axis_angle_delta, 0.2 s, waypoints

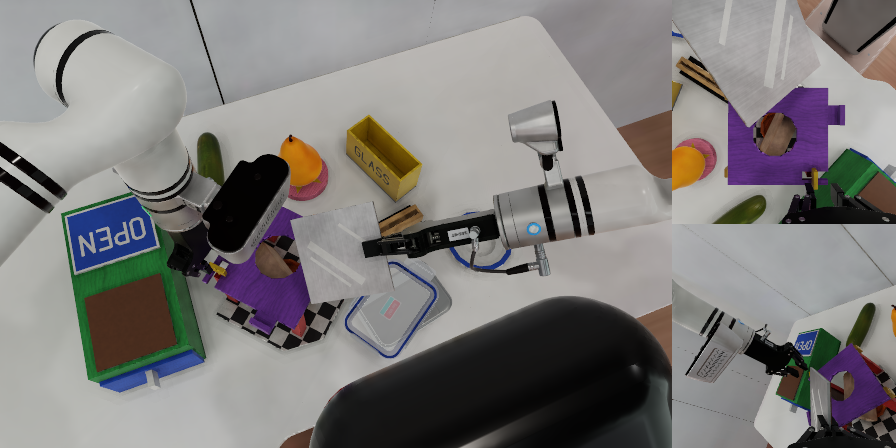R 282 -60 237, 30 86 -42, 36 -51 -78, 4. L 365 116 178, 0 1 -100, -66 75 1, 25. Camera 99 56 767, 38 -15 -91, -36 -93 0

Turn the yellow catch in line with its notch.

right position: -0.3 -1.3 1.4; rotation: -0.44 -0.39 0.81 15.4; gripper: 0.0
left position: 0.0 0.0 0.0; gripper: 2.4
